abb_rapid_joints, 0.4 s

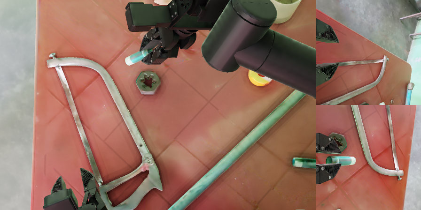R joints -38 -30 41 -99 16 58 71, 515 -100 96, 16 42 -89, 96 -29 3, 20. L joints 29 26 -7 -151 46 60 39, 334 164 114, 74 -9 -67, -12 -99 0, 42. Camera 198 42 971, 22 -12 -97, -47 -88 0
T_ROB_R: MoveAbsJ [-37.9,-29.9,41.3,-99.1,16.3,58.3,70.8], vmax, fine, tool0;
T_ROB_R: g_MoveTo 20.2;
T_ROB_L: MoveAbsJ [29.1,25.6,-6.9,-151.4,45.7,60.1,39.3], vmax, fine, tool0;
T_ROB_L: g_MoveTo 41.7;

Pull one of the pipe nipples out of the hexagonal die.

T_ROB_R: MoveAbsJ [-16.8,-25.8,16.8,-84.2,0.1,20.9,55.5], vmax, fine, tool0;
T_ROB_R: g_MoveTo 0.0;
T_ROB_L: g_MoveTo 41.8;
